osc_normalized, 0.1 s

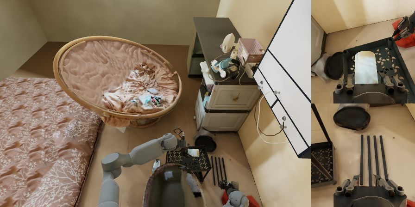R 404 -451 162, 61 -4 -79, -7 -100 0, 32. L 526 -195 366, 19 -60 -78, -97 1 -24, 52. Camera -51 34 1489, 68 4 -73, 6 -100 0

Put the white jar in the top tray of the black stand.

[0.000, 0.000, 0.000, 0.000, 0.000, 0.000, 0.32, 0.004, -0.001, -0.110, 0.001, 0.000, 0.007, 0.77]
